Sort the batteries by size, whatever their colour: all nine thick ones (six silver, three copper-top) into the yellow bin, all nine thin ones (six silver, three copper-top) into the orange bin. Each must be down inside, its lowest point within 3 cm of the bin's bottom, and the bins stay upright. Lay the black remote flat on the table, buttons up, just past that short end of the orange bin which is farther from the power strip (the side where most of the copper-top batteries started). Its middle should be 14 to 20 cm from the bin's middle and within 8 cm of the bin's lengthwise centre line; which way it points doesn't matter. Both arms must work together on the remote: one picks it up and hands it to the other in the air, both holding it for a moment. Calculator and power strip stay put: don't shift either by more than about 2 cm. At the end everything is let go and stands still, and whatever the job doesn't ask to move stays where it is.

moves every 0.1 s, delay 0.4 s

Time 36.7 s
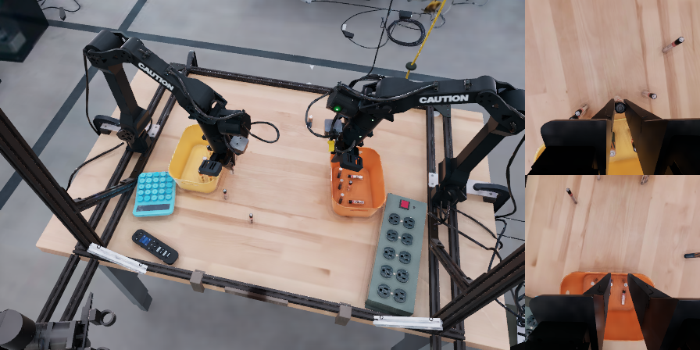C556 R543711409463593502506499600024 L477725414525596491463501407013

R429512487501500511500 L468503529501493501490
R429513487501499511500 L469507528500494501490
R431514489500499510500 L473509524500495500490
R433516489500499510500 L478508521500495500490
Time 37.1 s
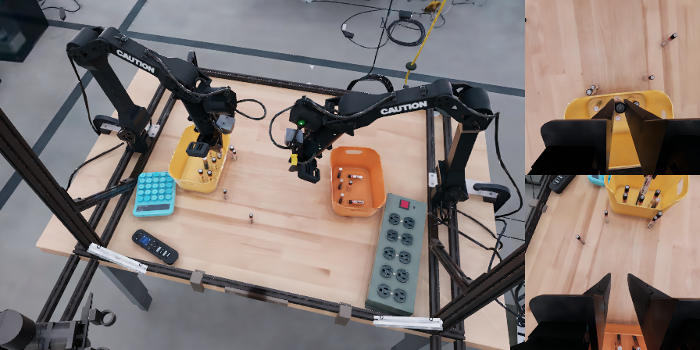C556 R518714405451587502504500600024 L469716421526596492468501405013

R452516493500500507500 L484507513500497500490
R468514495500500505500 L490505509
R486508499 L495502504
R495501500 L498501502
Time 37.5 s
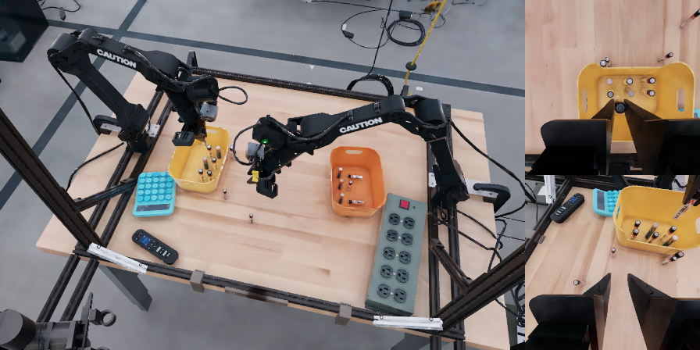C556 R487722399438578502503499600024 L456718433526596495477501403013

hold
hold
hold
hold
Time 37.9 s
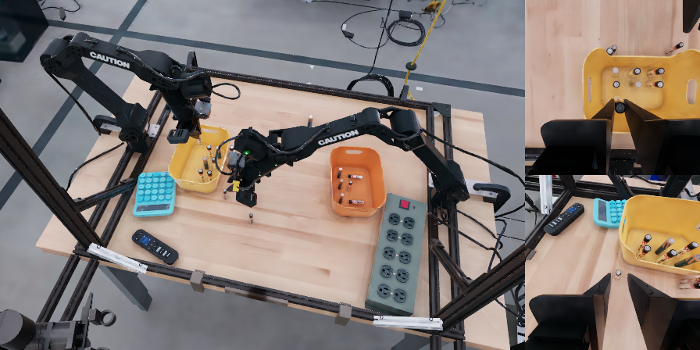C556 R475728398433575502503500600024 L453720436527596495479501402013

R497506501 L499508499500499500490
R494512500 L498516500500498500490
R492521501 L499527500
R490524500 L499535500
R492518500 L500529500500499501490
R495512501 L500519500
R497506501501500500475 L501509500500499500518
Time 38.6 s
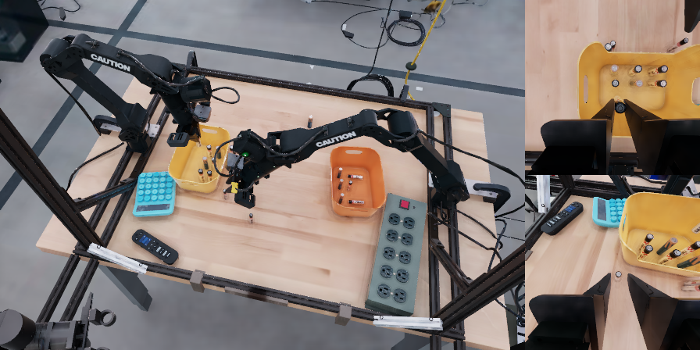C556 R474731398433574502503500600024 L452724436526596495480500402013

R498503500501499500475 L500505500500499500518
R499501501500500500486 L500491501500500500515
R500502501500500500491 L499480501
R507495500500500499491 L500465500
